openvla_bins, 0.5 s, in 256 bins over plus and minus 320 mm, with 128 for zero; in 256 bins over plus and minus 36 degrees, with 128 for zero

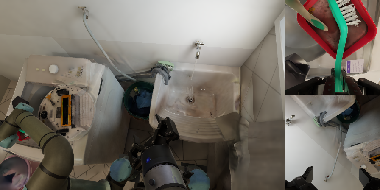R 13 93 500, -16 -44 88, -71 68 20, 88. L -831 203 1074, -25 19 95, -26 93 -26, 13. Camera 1413, -14 -35 -92

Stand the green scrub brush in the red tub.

128 128 128 128 128 128 255 129 129 130 128 128 128 0
